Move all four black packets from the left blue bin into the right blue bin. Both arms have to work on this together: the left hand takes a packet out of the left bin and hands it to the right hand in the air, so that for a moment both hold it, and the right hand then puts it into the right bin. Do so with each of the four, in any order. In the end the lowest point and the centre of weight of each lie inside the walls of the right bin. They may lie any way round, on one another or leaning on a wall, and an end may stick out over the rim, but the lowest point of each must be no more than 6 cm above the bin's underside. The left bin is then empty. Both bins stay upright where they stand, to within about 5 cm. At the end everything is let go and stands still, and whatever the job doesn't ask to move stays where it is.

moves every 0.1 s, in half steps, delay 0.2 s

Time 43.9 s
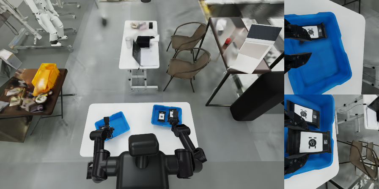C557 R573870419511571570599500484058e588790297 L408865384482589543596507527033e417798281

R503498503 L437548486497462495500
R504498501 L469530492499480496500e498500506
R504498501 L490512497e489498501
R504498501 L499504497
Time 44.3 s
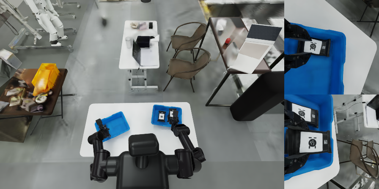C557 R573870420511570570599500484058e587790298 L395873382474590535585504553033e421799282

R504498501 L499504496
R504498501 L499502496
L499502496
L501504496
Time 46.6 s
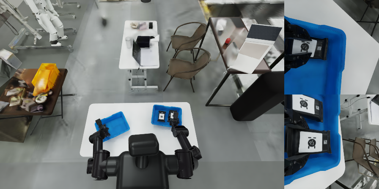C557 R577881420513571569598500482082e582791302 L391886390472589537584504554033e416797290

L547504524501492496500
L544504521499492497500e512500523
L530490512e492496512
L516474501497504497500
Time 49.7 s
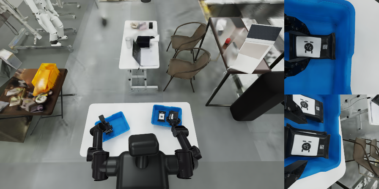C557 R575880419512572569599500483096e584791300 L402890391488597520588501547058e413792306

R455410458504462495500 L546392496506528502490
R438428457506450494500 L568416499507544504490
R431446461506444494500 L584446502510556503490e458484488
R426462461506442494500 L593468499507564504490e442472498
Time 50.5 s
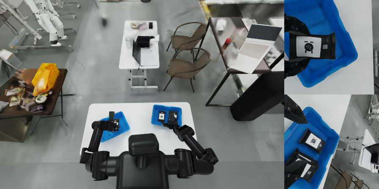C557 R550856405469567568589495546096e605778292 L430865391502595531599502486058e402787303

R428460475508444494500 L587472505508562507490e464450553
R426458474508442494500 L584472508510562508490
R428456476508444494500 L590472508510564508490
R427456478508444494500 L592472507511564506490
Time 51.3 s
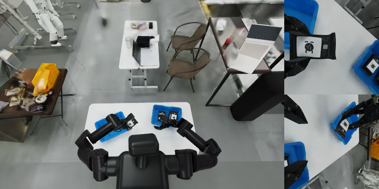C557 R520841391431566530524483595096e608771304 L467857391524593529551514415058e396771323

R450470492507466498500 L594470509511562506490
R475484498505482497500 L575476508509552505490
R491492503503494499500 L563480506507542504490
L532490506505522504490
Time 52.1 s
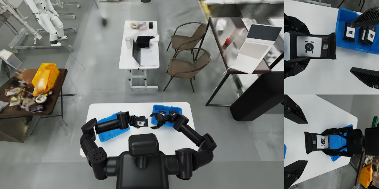C557 R510836388427567514500479598096e604772311 L489851392534592520502521402058e403761337

hold
hold
hold
hold
hold
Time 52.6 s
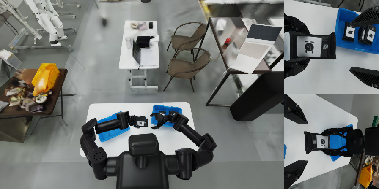C557 R510836388427567514499479598096e603773312 L489851392534592520501521402058e403761337

R480520504
R459540510
R441550508
R440550510
R447542508
R456534507
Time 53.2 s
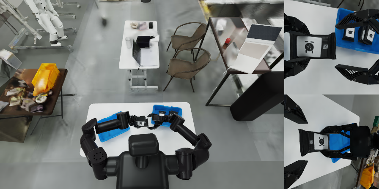C557 R501845390427567514499479598096e596777314 L489851392534592520501521402058e403761337

R475516505499500502460
R489504503499500502460
R499500504500500500460
R499498502500500500470
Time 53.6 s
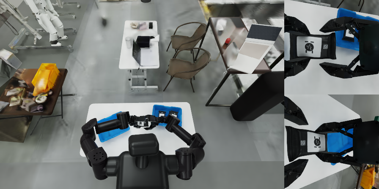C557 R496850391427567513499480598072e591780316 L489851392534592520501521402058e403761337

R498498499500500500481
R498498499500500500483
R498500499499500502484
R498500499499500502484
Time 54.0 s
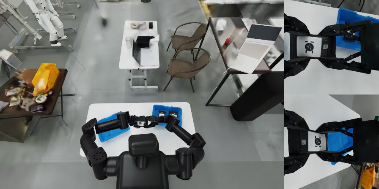C557 R496850391427567513499480598058e591780317 L489851392533592520501521402058e403761337

hold
hold
hold
hold
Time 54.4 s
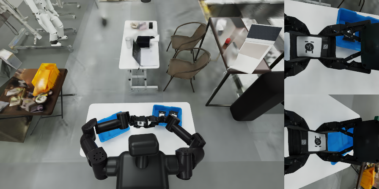C557 R496850391427567513499480598058e590780317 L489851392533592520501521402058e403761337

L500498500500500500516
L500498500500500500516
L500498500500500500513
L496502501500500500505
L493504502
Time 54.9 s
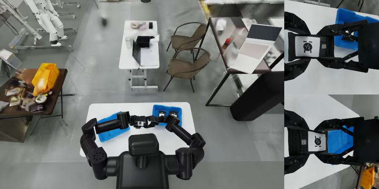C557 R496850391426566513499480598058e590780317 L490850392534592520501521402072e403761337

L491506503
L487508502
L487508502
R529480501502506501490 L467486498501496503518
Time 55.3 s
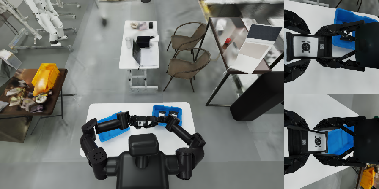C557 R496850391426566513499480598058e592780316 L491850391535591520500521402072e402760337

R559460500502510501490 L449464494501496503518
R580476518499534504490 L417458496505490504514
R581498535499554508490 L396464496510484503506
R570524529497558510490 L380484493512476502500
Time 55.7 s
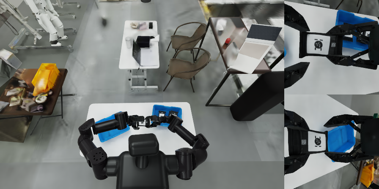C557 R505844394427564523512479597058e596778311 L484843390535591522502523403090e395758333

R560532530497558510490 L377496491514474502500
R553534530497558510490 L390506488510476503500
R551534531497560510490 L407506489508480502500
R550534533496560511490e463542452 L446506493503488503500
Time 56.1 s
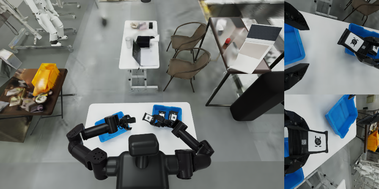C557 R518849402439560552553482583058e599781301 L463840389530588536517533407090e383754322

R546532532496558511490e452546455 L472510495
R550532533496560511490 L490506499
R550532535498560512490 L490506499
R549532537498560512490 L490506499
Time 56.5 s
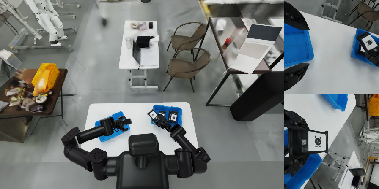C557 R529855411463557573584487552058e591789293 L458840388528588539521534408090e379753317

R549532537498560514490 L490508499
R548534539498560514490 L490508499
R550536541498562512490 L489508501
R538540538499550510490 L489506501
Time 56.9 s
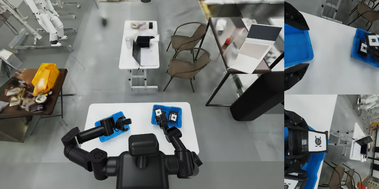C557 R541862419494557582599495511058e577795292 L458840388528587539521534408090e379753317

R531542535501540511490 L489506501
R520526521501522504490 L489506501
R503506509499506502490e497498516 L490506499
R500494506e510496508 L490506499
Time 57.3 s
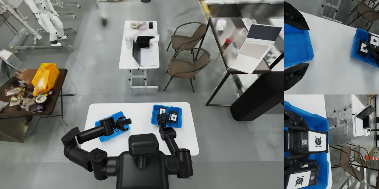C557 R547870424514558581599500483058e564798296 L458840388528587539521534408090e379753317

R503496505 L492506499
R501496504 L492506499
L492506499
L494506500
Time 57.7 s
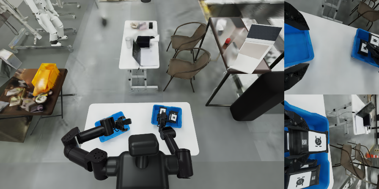C557 R548870425514558580598500483058e564798297 L457840388528588539521534408090e379753317

L494506500
L494504500
L496502501
L496502501
L496504501
L496504501
L496502499
L496502499
L496502499
L496502499
L496502499
L496502501
L496502501
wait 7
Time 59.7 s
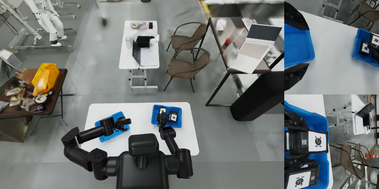C557 R548869425514557581598500483058e563798298 L456840388527588539521534408090e379753317

R501520498
R499542496496498499490
R498554493494498500490
R498548499e496492530
R499540502e498492531
R504534501
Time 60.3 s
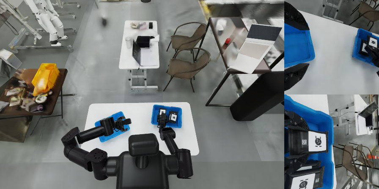C557 R547878425512559580599502483058e562797301 L456840388527588539521534408090e379753317

R501516503499500497538
R498508499498500499538
R498502499500500500531
R499504497498500499514
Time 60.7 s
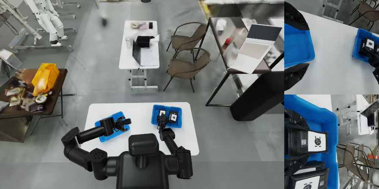C557 R548882425513559580599500484082e561796305 L456840388527588539521534408090e379753317

R499504497
hold
hold
hold
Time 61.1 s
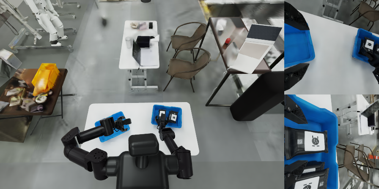C557 R548882425513559580599500484096e562797304 L456840388527588539521534408090e379753317

R499478491
R497454482
R500430468
R500422456
R497424444e566494439
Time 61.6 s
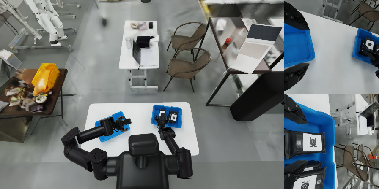C557 R547873422513560579599500483096e567797299 L456840388527588539521534408090e379753317

R496430436e562490440
R495452437
R493468443
R500488466
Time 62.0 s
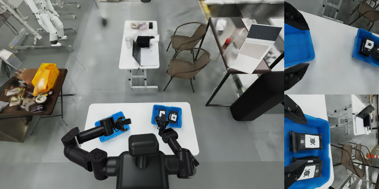C557 R545859412513559580599500484096e576796289 L456840388527588539521534408090e379753317

R502498486
R503502497
R504502499
R504502499
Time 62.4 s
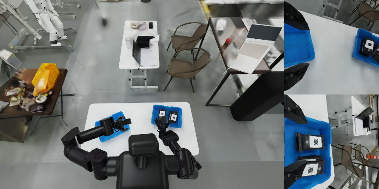C557 R545857408513559579599500484096e579796284 L456840388527588539521534408090e379753317

R503502499
R503502499
R503502499
R504502499
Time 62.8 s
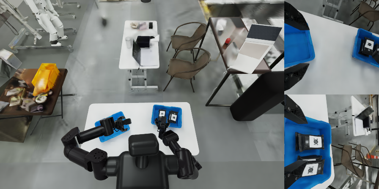C557 R545857408513559579599500484096e579796284 L456840388527588539521534408090e379753317

R504502499
hold
hold
hold
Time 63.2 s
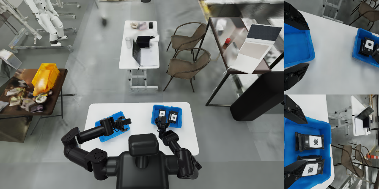C557 R545857408513559579599500484096e579796284 L456840388527588539521534408090e379753317

hold
hold
hold
hold
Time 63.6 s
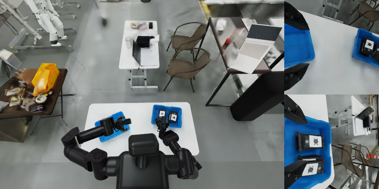C557 R545857408513559579599500484096e579796284 L456840388527588539521534408090e379753317

done
